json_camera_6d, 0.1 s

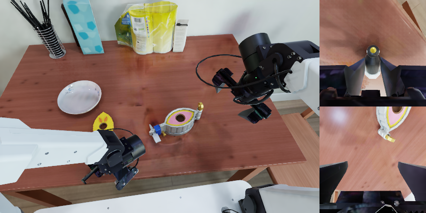R 209 -13 546, -6 29 96, -65 -74 18, 87. L -197 176 622, -41 21 88, -66 60 -45, 24. Camera 623, 0 -60 -80
{"right": {"position": [0.209, -0.013, 0.546], "rotation": [-0.760, 0.607, -0.232, -0.647, -0.741, 0.181], "gripper": 0.087}, "left": {"position": [-0.197, 0.176, 0.622], "rotation": [0.629, 0.770, 0.109, -0.658, 0.601, -0.454], "gripper": 0.024}}

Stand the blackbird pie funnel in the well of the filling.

{"right": {"position": [0.209, -0.013, 0.546], "rotation": [-0.760, 0.607, -0.232, -0.647, -0.741, 0.181], "gripper": 0.088}, "left": {"position": [-0.195, 0.162, 0.603], "rotation": [0.634, 0.766, 0.105, -0.656, 0.604, -0.453], "gripper": 0.000}}
